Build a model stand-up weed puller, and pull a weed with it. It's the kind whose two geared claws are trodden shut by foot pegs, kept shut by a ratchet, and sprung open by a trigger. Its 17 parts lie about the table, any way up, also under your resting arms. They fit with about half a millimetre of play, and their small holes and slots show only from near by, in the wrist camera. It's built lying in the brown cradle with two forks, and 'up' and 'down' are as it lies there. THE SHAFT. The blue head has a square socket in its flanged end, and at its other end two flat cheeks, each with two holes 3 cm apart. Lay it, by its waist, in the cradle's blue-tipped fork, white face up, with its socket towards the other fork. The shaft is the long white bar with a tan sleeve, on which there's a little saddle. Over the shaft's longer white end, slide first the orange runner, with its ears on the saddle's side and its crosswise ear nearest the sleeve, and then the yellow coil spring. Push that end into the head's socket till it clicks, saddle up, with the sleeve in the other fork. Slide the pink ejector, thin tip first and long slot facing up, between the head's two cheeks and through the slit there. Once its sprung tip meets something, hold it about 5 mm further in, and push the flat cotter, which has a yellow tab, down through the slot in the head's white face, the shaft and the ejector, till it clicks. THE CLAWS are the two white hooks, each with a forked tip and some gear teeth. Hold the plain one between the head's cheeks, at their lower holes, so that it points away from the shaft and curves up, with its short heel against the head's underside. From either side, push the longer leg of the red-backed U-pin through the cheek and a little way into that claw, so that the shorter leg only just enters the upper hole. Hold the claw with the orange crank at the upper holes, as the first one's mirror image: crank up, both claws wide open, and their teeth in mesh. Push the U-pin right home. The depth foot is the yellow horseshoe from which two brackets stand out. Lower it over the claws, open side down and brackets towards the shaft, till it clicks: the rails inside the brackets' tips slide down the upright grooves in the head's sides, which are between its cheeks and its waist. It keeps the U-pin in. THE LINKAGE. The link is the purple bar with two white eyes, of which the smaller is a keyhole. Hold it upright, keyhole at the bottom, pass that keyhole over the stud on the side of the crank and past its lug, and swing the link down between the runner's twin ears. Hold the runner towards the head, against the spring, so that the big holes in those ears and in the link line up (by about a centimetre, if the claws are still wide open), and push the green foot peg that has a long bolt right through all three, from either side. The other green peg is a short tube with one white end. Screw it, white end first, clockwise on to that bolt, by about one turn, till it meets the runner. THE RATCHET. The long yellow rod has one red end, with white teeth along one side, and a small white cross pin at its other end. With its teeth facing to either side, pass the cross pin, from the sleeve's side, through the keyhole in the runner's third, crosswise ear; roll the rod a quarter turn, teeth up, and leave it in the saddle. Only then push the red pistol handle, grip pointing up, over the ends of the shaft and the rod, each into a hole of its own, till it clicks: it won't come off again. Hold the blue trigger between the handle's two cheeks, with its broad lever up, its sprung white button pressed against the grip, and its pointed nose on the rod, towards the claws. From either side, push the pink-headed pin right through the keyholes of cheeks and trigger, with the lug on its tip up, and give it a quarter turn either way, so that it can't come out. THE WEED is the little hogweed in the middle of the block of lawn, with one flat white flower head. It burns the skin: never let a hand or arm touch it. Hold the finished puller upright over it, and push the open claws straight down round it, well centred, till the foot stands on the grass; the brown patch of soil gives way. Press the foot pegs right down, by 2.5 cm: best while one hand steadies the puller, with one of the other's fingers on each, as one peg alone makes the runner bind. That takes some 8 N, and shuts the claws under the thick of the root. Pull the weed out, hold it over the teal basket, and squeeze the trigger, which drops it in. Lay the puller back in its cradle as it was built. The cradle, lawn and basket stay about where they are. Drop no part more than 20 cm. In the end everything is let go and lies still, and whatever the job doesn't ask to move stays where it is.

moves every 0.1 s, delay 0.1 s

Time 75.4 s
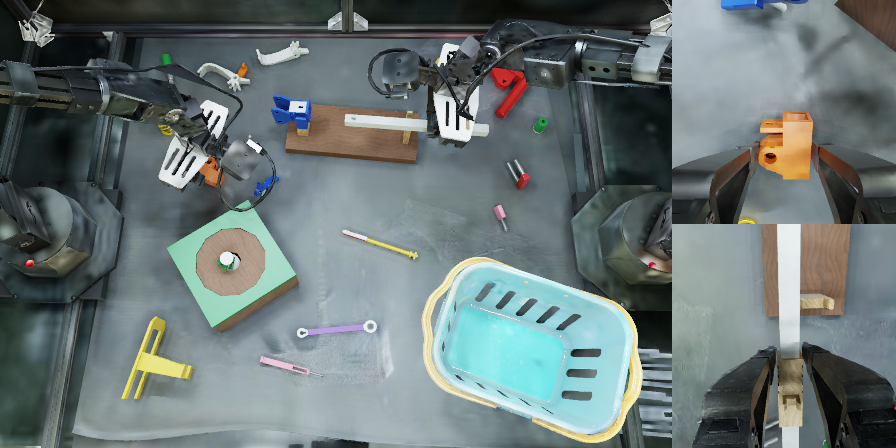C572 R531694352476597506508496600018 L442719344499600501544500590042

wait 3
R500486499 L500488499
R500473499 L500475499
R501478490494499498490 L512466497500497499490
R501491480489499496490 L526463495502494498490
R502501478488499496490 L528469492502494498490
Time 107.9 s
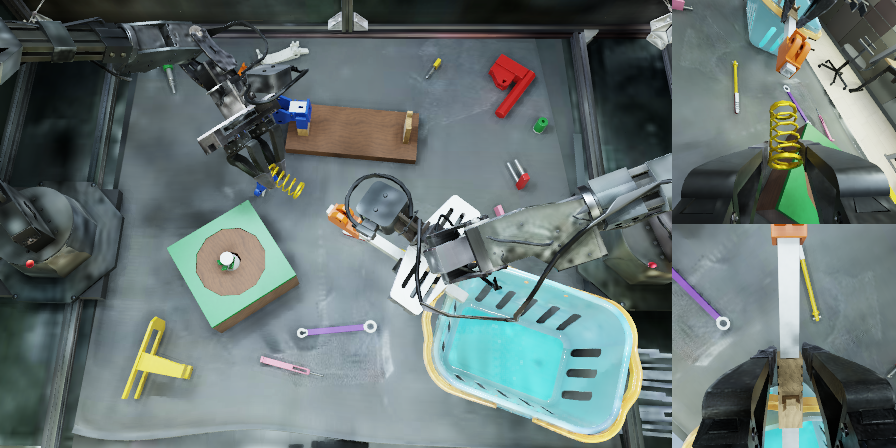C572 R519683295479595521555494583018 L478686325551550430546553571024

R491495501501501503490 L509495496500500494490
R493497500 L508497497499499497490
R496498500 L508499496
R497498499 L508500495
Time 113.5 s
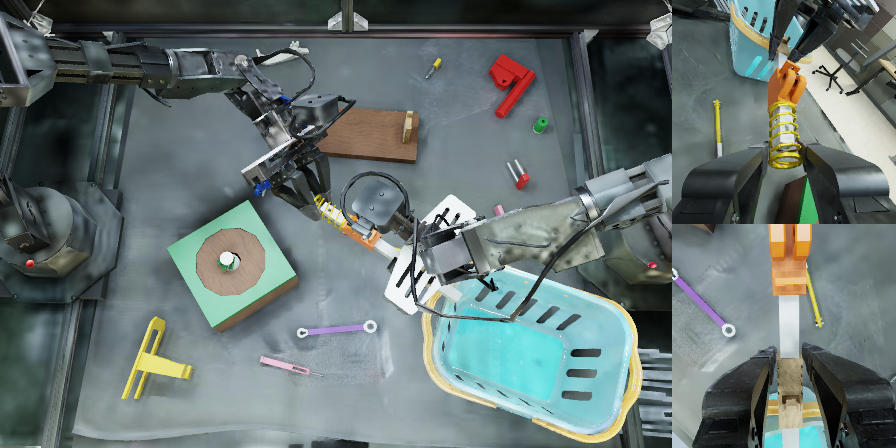C572 R517682295477595522556495583018 L494684312551545427553550569023

L507499496
L507499497
L507499496
L506500497
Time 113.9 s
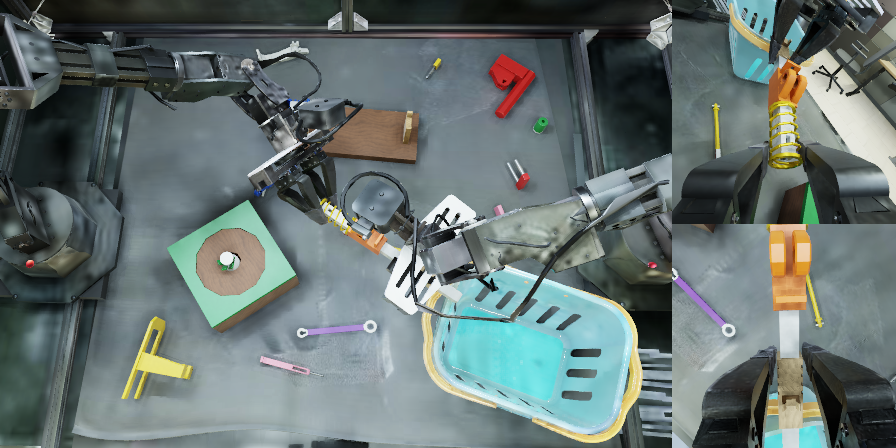C572 R517682295477595522556495583018 L496684311551546427553550568023

L507499497
L508499496
L500500500
L500500500
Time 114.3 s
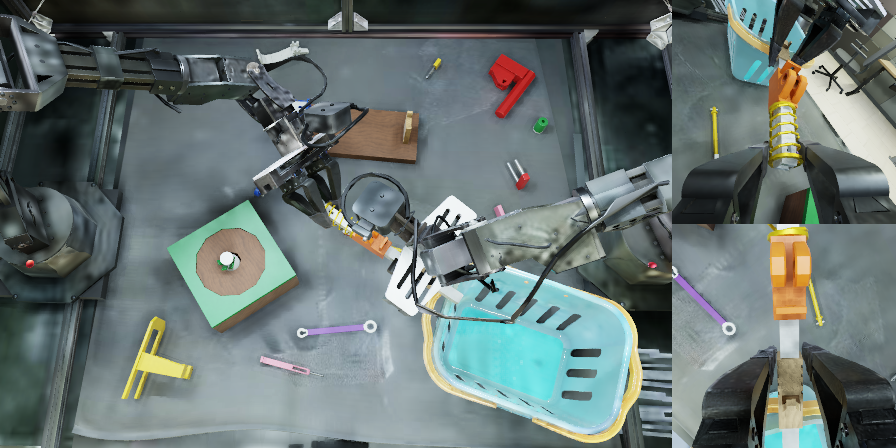C572 R517682295477595522556495583018 L498684310551546427553550568023

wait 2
L502500499
L504500498
L503500498
L505500497
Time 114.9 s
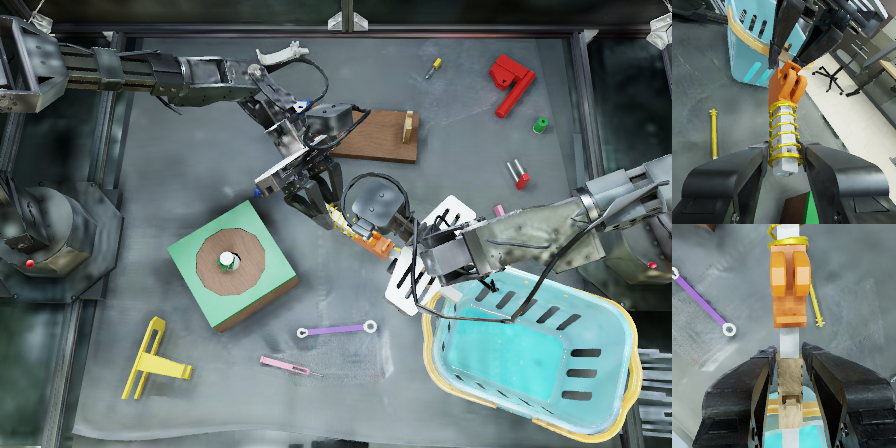C572 R517682295476595522556495583018 L499684309551545427553550568023

L507499497
L506500496
L506500496
L507500496
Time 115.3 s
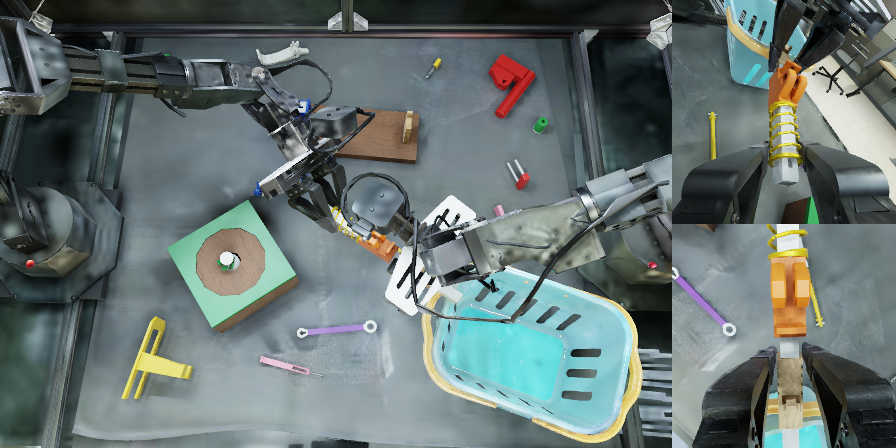C572 R517682295476595522556495583018 L500684308551545427553550568023

L506499497
L504499498
L502499499
L502500499
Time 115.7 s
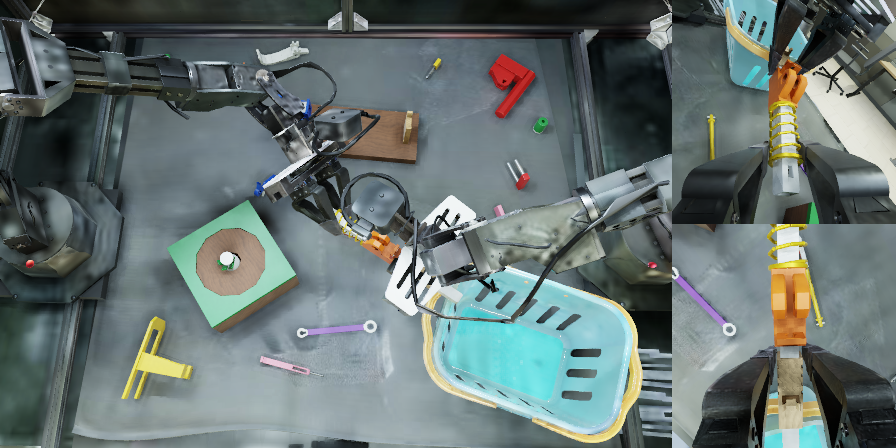C572 R517682295476595522556495583018 L502684307551545427553550568023

L502499499
L502499499
hold
hold
L502499500
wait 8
L500500500500501500514
L500499500500501500512
L500500500500500500510
hold
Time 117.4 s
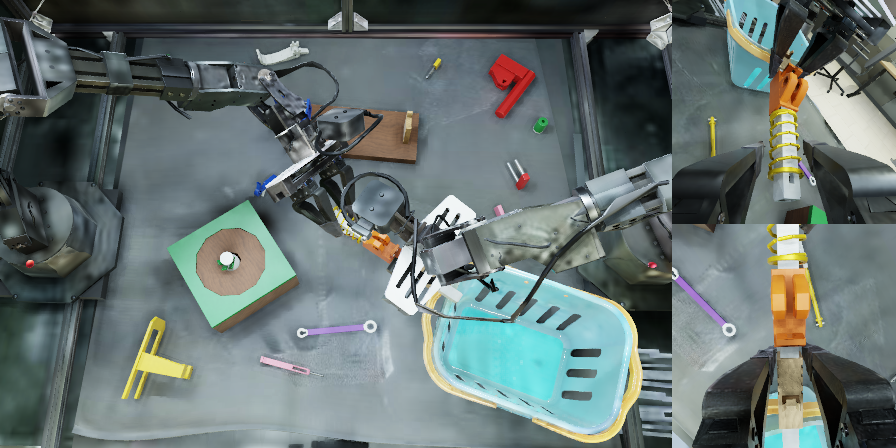C572 R517682295476595522556495583018 L502684307551545427553550569034

L498501500
L498501499
L498501499
L498501499
L491495509
L484489519
L479481528
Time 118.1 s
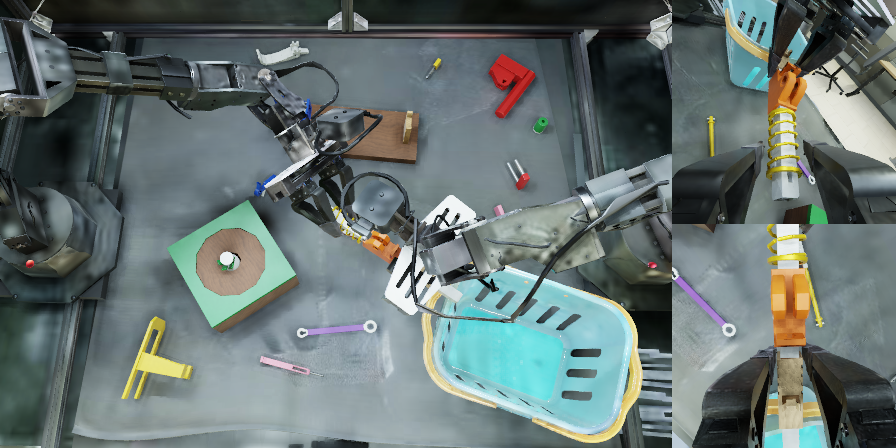C572 R517682295476595522556495583018 L501683308550545427553550568034

L477476533
L481479526
L486472517
L491463511
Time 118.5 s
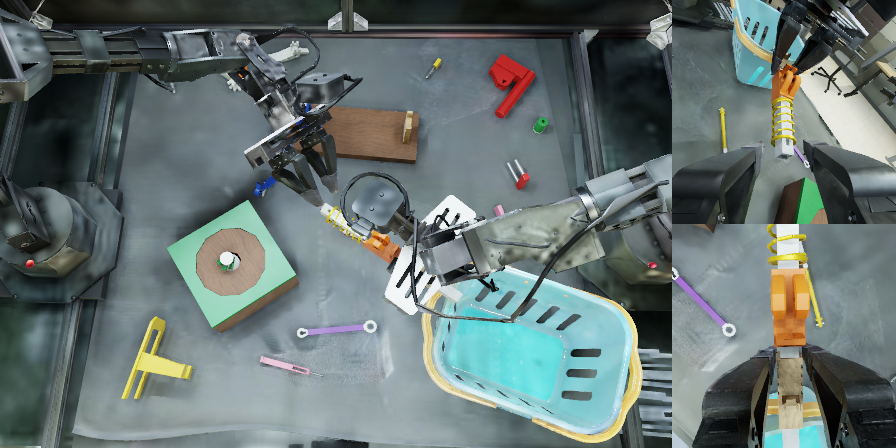C572 R517682295476595522556495583018 L495677317551545427552551568034

L493455509
L495469507
L493474495502503502500
L490474483502505505500
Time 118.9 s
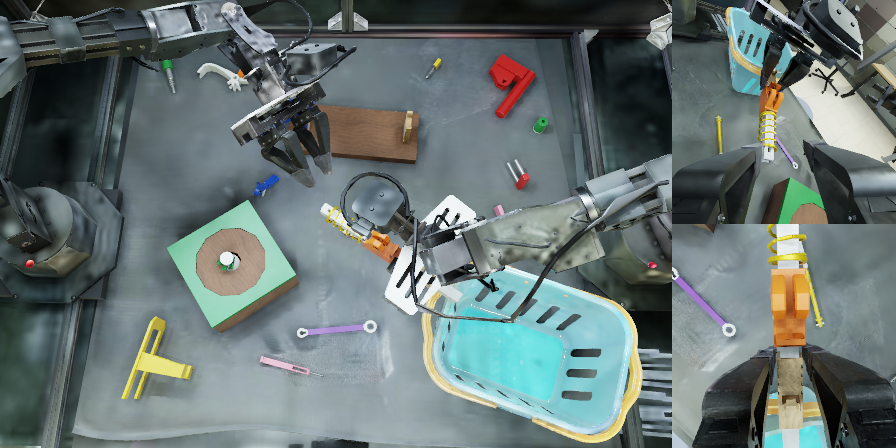C572 R517682295476595522556495583018 L493666318550546426553552568034

L489472476503506505500
L486482467504508506500
L484492464504508508500
L481498461504508509500
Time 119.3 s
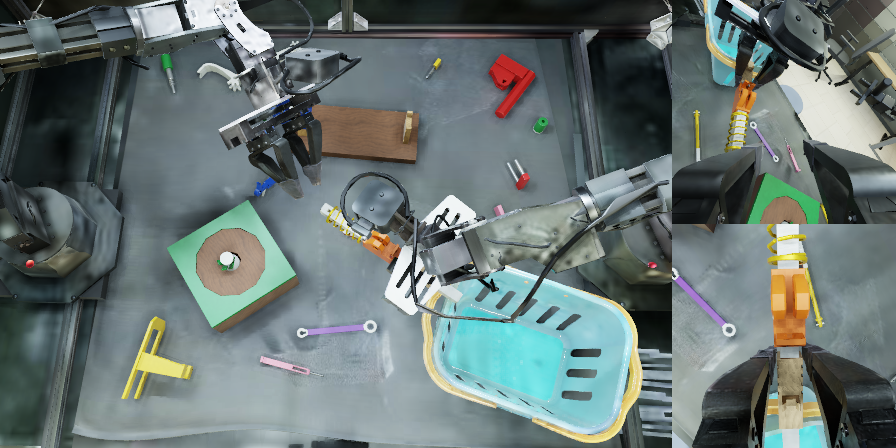C572 R517682295476595522556495583018 L490659310541551424552555565034

L486499474503506506500
L483502475504506507500
L478504473505506509500
L474504466506507510500
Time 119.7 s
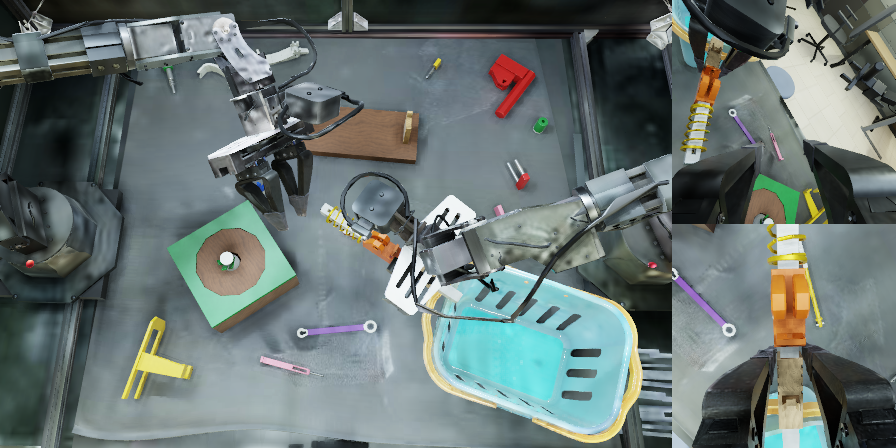C572 R517682295476595522556495583018 L485659299530558424552557564034

L480503474504506507500
L479505477505505507528
L475505476506505508528
L470506471508507510516
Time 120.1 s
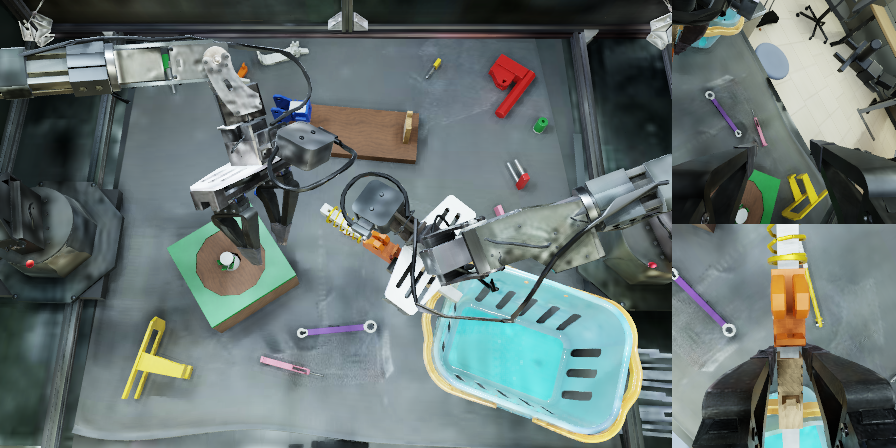C572 R517682295476595522556495583018 L478660289519564426550558564053

L477505478506506507500
R498501512499497498490 L476505481507505507500
R496502522499494497490 L471506481508504508500
R494502532498494497490 L466506476510505509500
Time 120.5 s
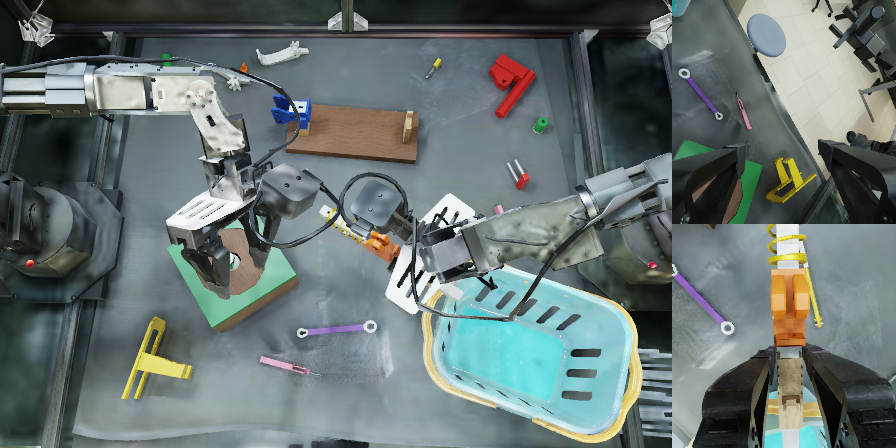C572 R517682296477595521553494585018 L470661280508572431549558565061

R493501538498494497490 L463506475511506508500
R493501540498493497490 L463506479512505507500
R493501541497492498490 L462507482512505507500
R494500528498495499490 L474506490509504504500
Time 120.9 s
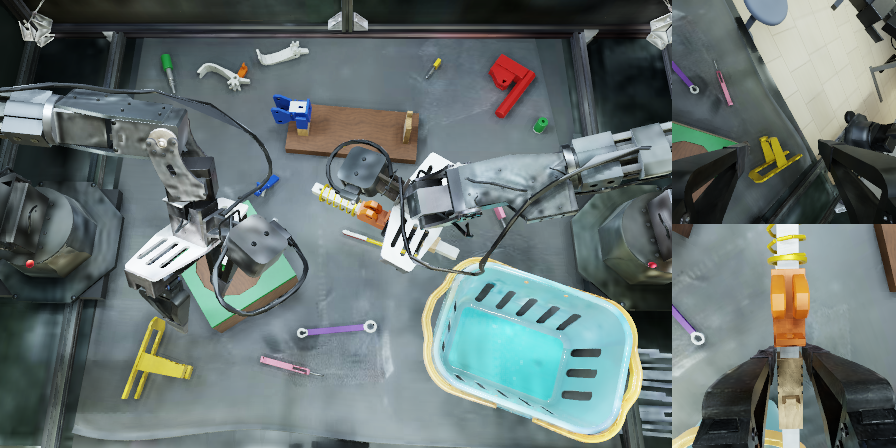C572 R516683309480597517544493590018 L458662271497580440548554569061

R496500529498495500490 L474506492509503503500
R496499531498493501490 L471506494511501504500
R497499539497492501490 L465507491514503504500
R497499532498496501490 L473506493510503503500
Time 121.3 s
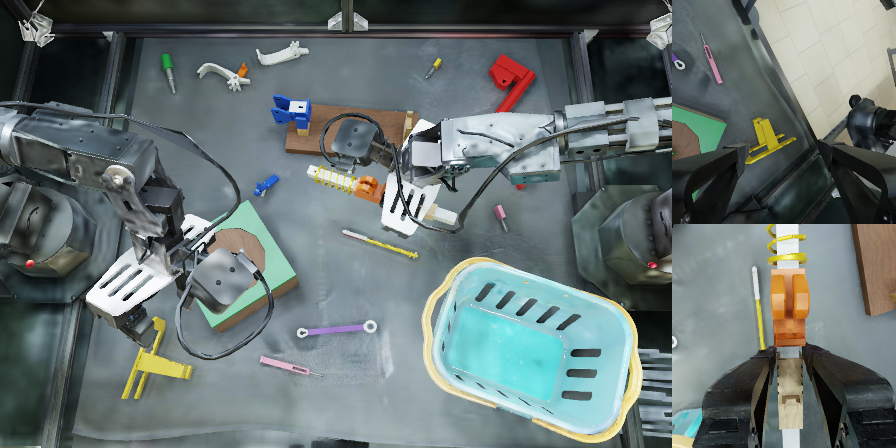C572 R515684320480597513534494594018 L449662267492586450548547574061

R498498532498496502490 L474506497511502501500
R498498532498493503490 L472506500512500500500
R500498540498492503490 L466505498514501499500
R500497532499496503490 L475505499511502500500
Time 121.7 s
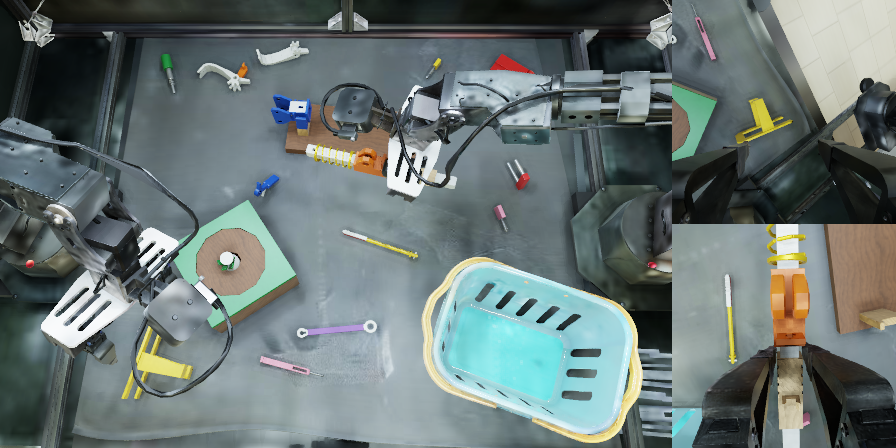C572 R516684332479597510525496597018 L439663264491592462549538579061

R501497531499496503490 L478505503511501498500
R501497532500493504490 L477505506512498496500
R503497539500493505490 L472504506513499495500
R503497532500497504490 L479505504510500496500
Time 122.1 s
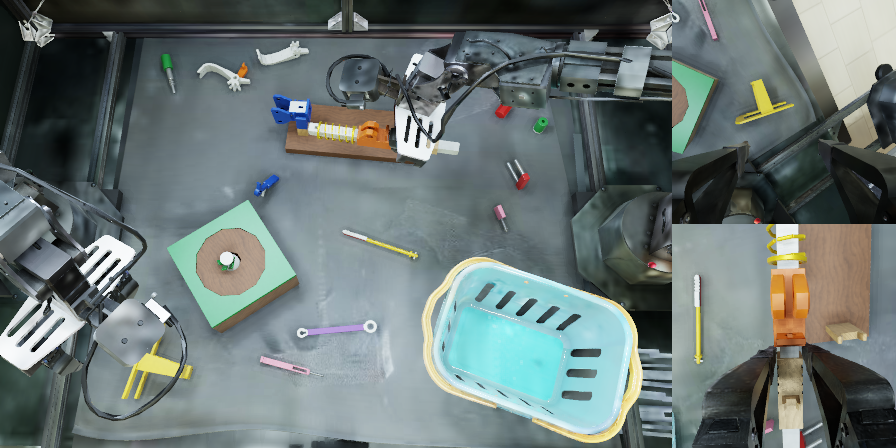C572 R517683343476597508517496599018 L429662264494596473549526583061

R504501530500497504490 L482504507509499494500
R504505531501494505490 L482502511510497491500
R506508535501494505490 L480500510510498490500
R504517525500498503490 L484500510508498490500
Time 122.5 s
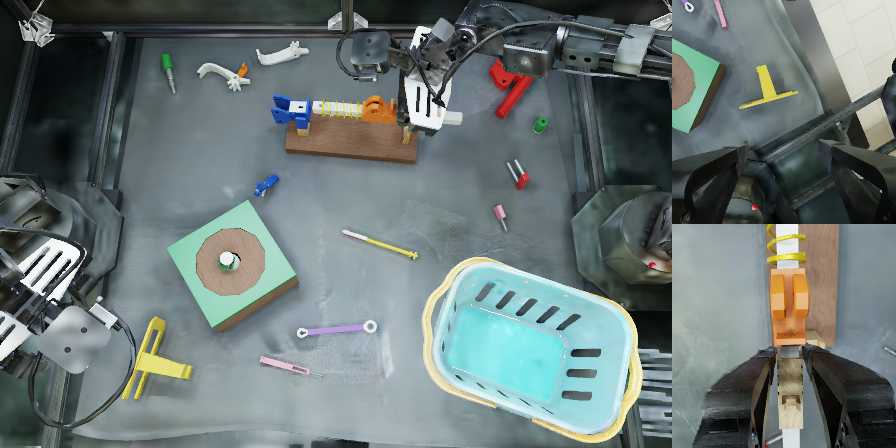C572 R519684354471595507509495599018 L421661265503598482549514586061

R502525511 L490501510506497490500
R498527499 L494501509505497491500
R499523497 L496502507504497492500
R499519497 L497503506504498493500
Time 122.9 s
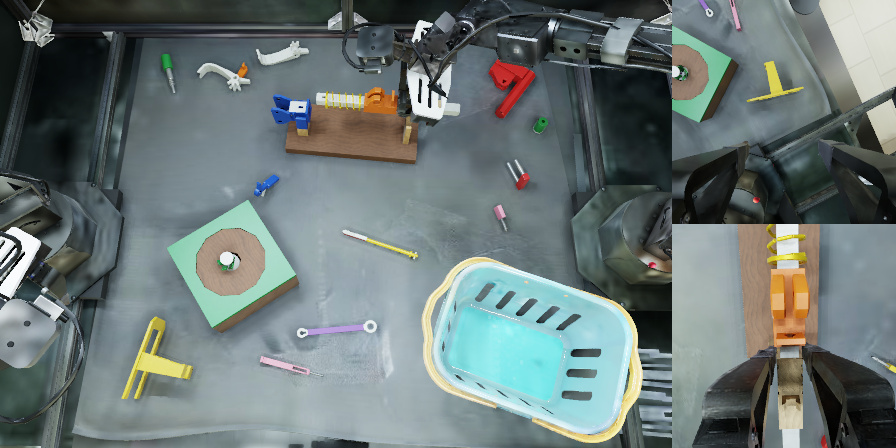C572 R520691360469595508509495599018 L416658267515598486548506588061

R500513497 L500504506504499496500
R500511496 L502505504504499498500
R499510496 L504506504503499499500
R498511496499500499490 L504507503503499499500
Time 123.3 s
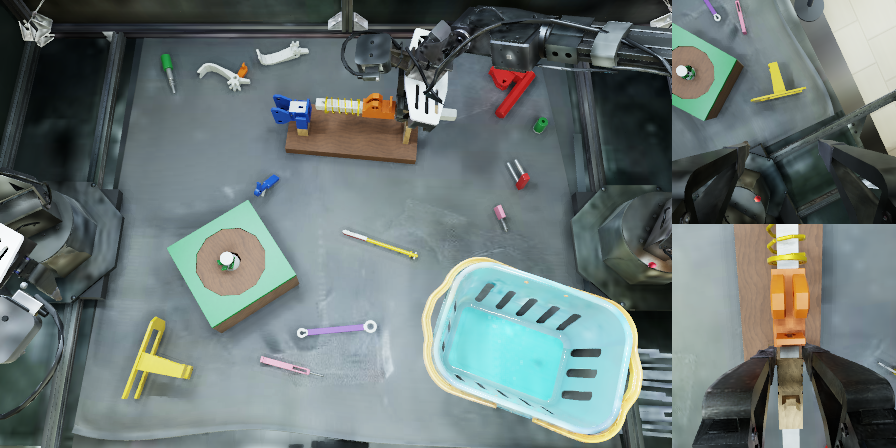C572 R519695360469595508509495599018 L415657268519597486547503588061

R498512496 L504506502503499499500
R498511495499500498490 L504506502503499500500
R497509496 L504506502503499500500
R498506496 L504506502503499500500
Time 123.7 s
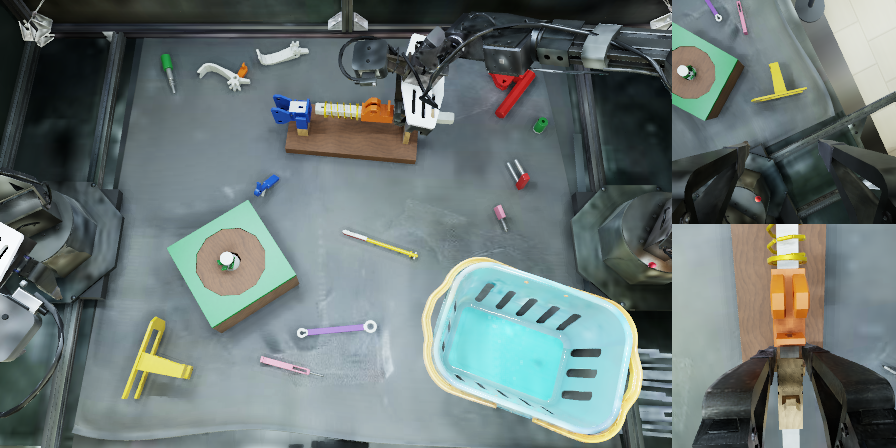C572 R519698360471595507509495599018 L415657268519597486547503588061

R498503498 L504506502503499499500
R499501499 L504506502503499499500
R499500499 L504506502503500500500
R498499499 L504507502503500500500
R498499499 L504506502503499500500
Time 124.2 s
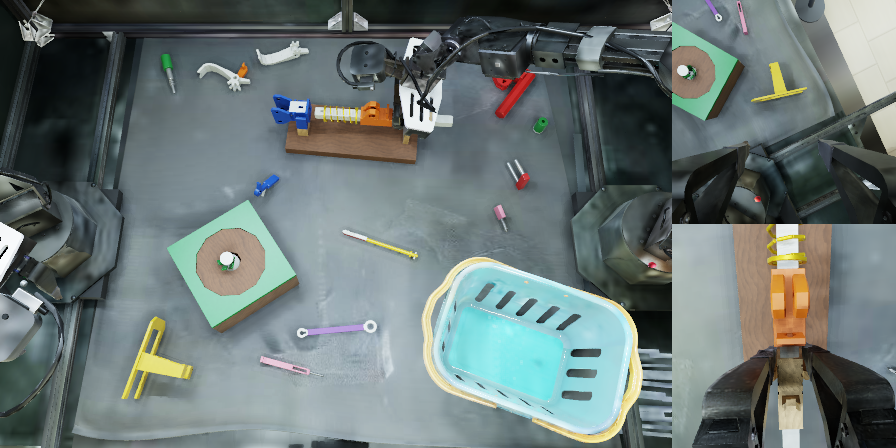C572 R519699360471596507508495600018 L415657268519597486547503588061

R499501498 L504506502503499500500
L504506502503499499500
R499500498 L504506502503499499500
R499500499 L504506502503499499500
R499500498 L504507502503499500500
L504507502503500500500
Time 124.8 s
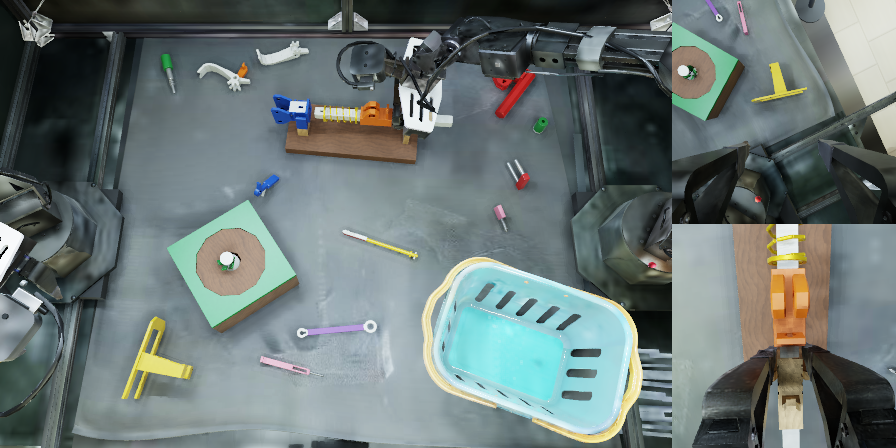C572 R518699360471596507509495600018 L415657268519597486547503588061

R499500498 L504507502503500500500
R499500499 L504507502503500500500
R499500498 L504507502503499500500
L504506502503499499500
L504506502503499499500
L504507502503499500500
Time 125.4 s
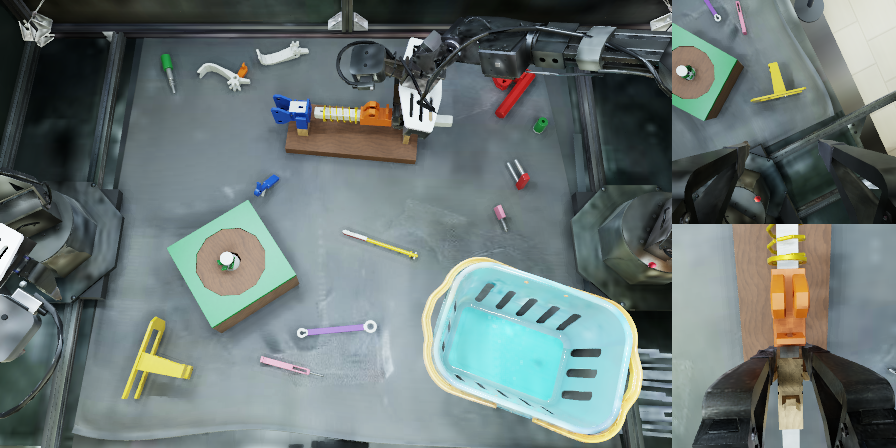C572 R518699360471595507509495600018 L415657268519597486547503588061

L504507502503499500500
L504507502503499500500
L504507502503499500500
L504507502503499500500
L504507502503499500500
L504506502504499499500
L504506502504499499500
L503505502
L502505502
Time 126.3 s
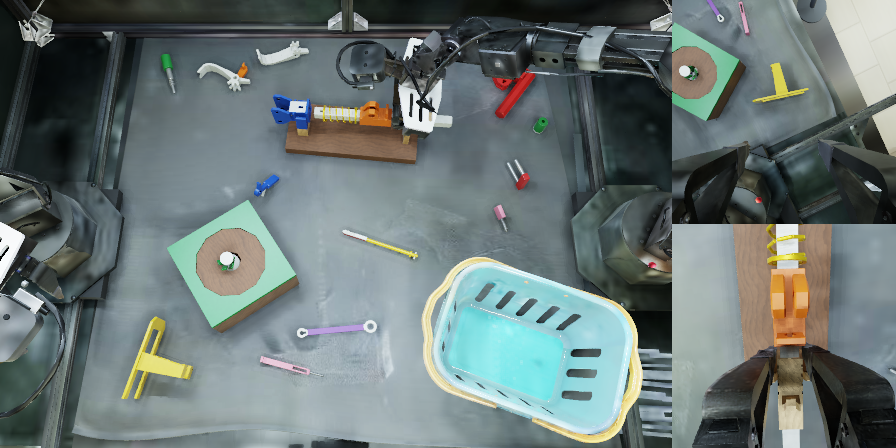C572 R518699360471595507509495599018 L415658268520597487546502589061

L502505502
R499499500498499501490 L502505501
R497498501497499502490 L502505501
R497498500497500502490 L501503501
R497499501 L501503501
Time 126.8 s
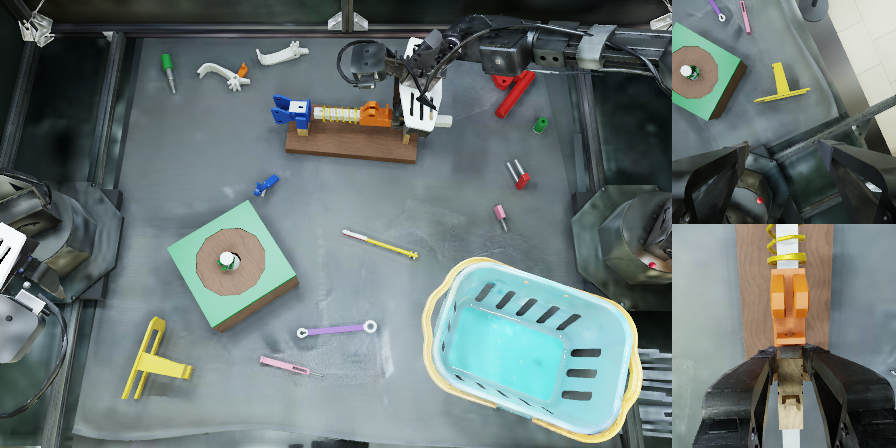C572 R518699360470595505508497600018 L415658269520597488546501589061

R498499501 L501502500
R498498501 L501502500
R497498500 L501502500
R498498500 L501502500
R498498500 L501502500
R498498500 L501502501
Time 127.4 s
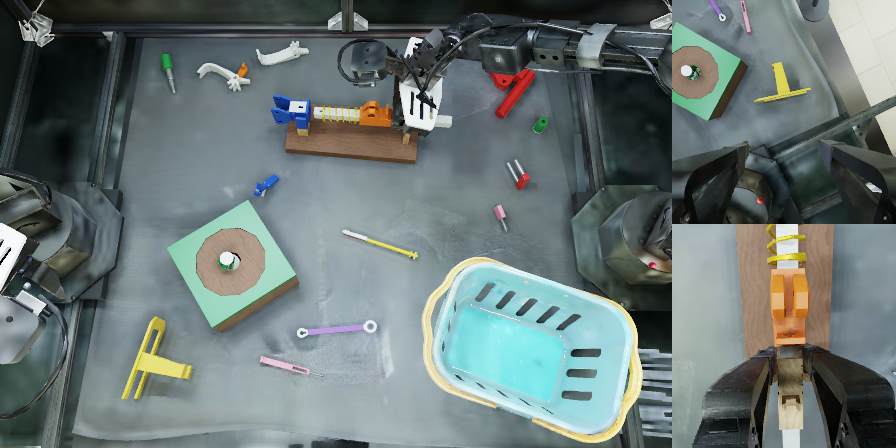C572 R518699360470595505509498600018 L415658269520597489546501589061

R498498500 L501502501
R498498500 L501502501
R497498501 L501502501
R498499501 L501502501
R498499501
R498499500
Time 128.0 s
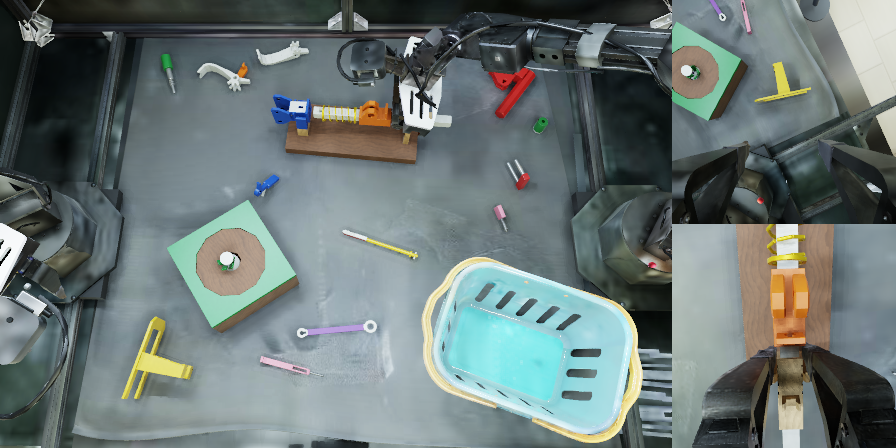C572 R518699360470595504509499600018 L416659269520597489546500589061

R498499501
R499499500
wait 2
R498499501
R497498501
R498498501
R498499501
R499499502
hold
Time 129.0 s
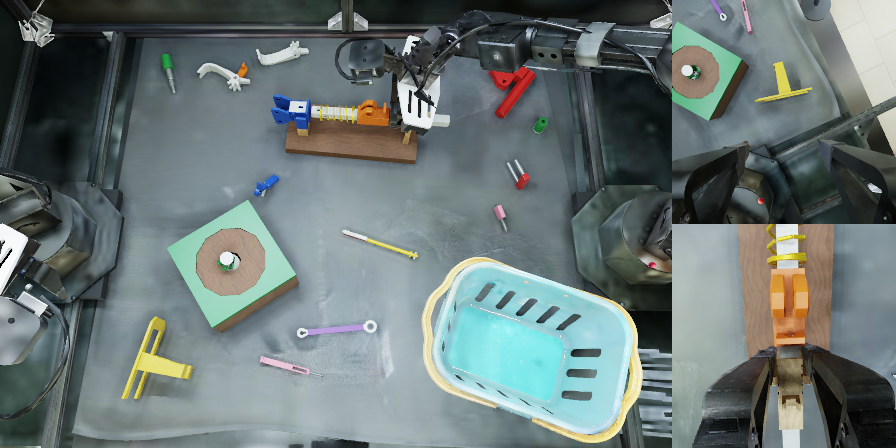C572 R517698360469595504509499600018 L416659269520597489546500589061

R498500502
R496500502
R495501502
R495501503
R495499502
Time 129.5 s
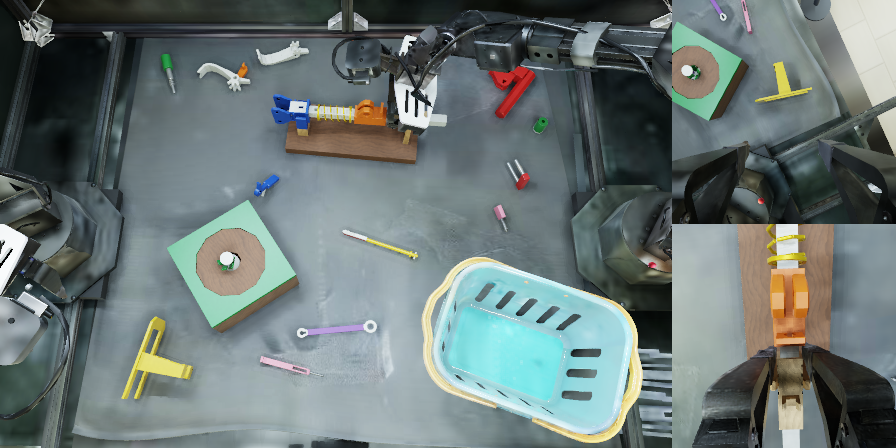C572 R516699360469595504509499600018 L416659269520597489546500589061

R495499501
R494500501
R493500502
R493501502
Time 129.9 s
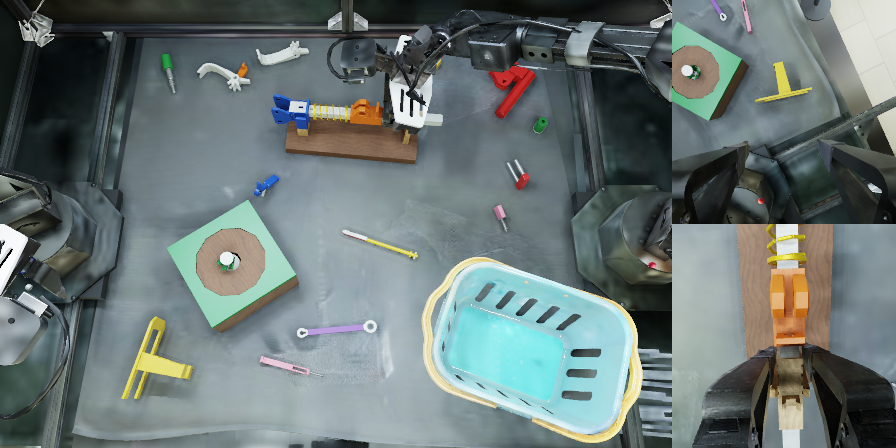C572 R514699360469595504509499600018 L416659269520597489546500589061

R493501503501500501490
R493501502
R492501502
R492501502
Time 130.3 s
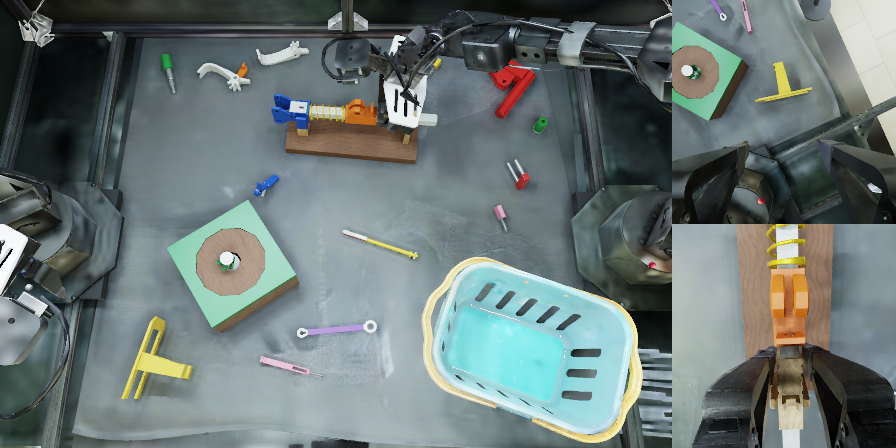C572 R512699360469595504508499600018 L416659269520597489546500589061

R492501502501500501490
R495500502
R496500502
R498499502
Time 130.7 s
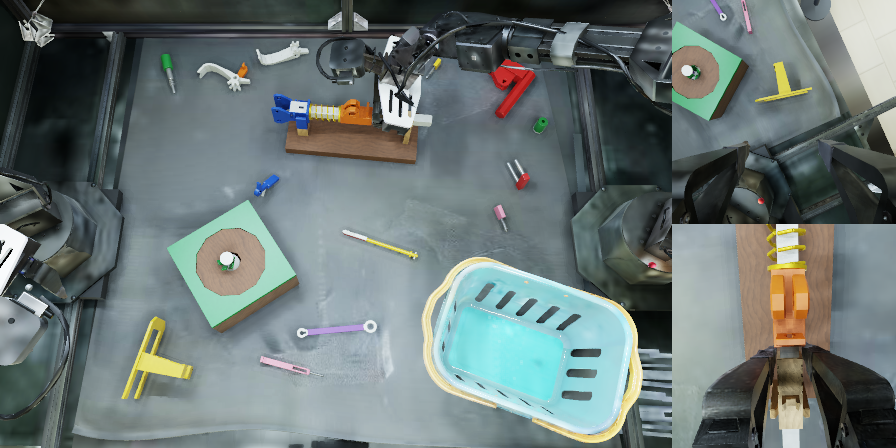C572 R510700361469595504508499600018 L416659269520597489546500589061

R498499502
R498499502
R498499501
R498499502
R498499501
R498499501
R498499501
R498499501
R498499501
R498499502
R499499501
hold
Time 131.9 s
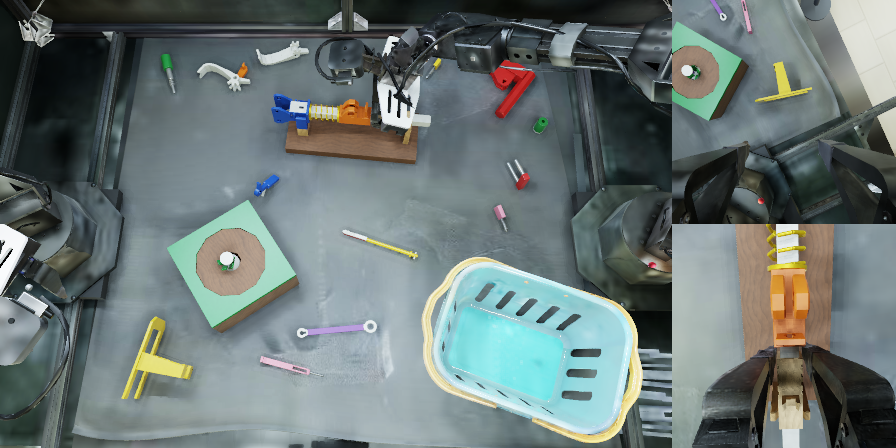C572 R510700361468595504508499600018 L416659269520597489546500589061

hold
R498499500500500501490
R496498499
R494497497500500502490
R492497496499500503490
R500500500500500500490
hold
R501500500
hold
R502501500
R503502499
R502501500
R502501500
R502501500
R503501499
R503501499
R502501500
R502501499
R502501499
R502500499
R502501499
R502501499
hold
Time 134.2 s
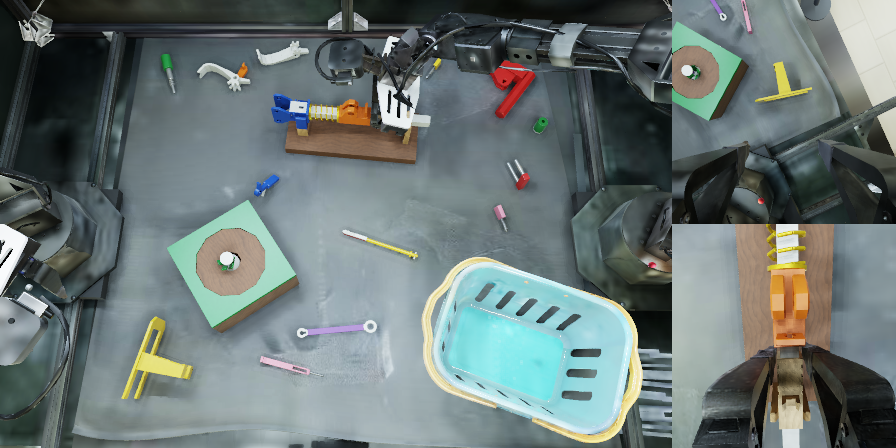C572 R510700361468595504509498600018 L416659269520597489546500589061

R503501499
R502500499
R502500499
R502500499
R502500499
R502500499
R502500499
R502500499
R502500499
R502500499
R502500499
R502500499
R502500499
R502500499
R502500499
R502500499
R502500499
R502500499
R502500499
R502500499
R502500499
R502500499
R503501499
R503501500
R503501500
R502500500
R502500500
R502500500
R503501499
R502500500
R502500500
R502500500
R503501499
R502500500
R502500500
R503500500
R503501500
R503500500
R503500500
R503500500
R503500500
R503500500
R503500500
R503500500
R502501500
R501501500
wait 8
R501501499500500500514 L512503492501499502470
R501501499500500500514 L524507484503497504470
R501501500500500500511 L521504486502497503482
R502501499 L524504486501497503500
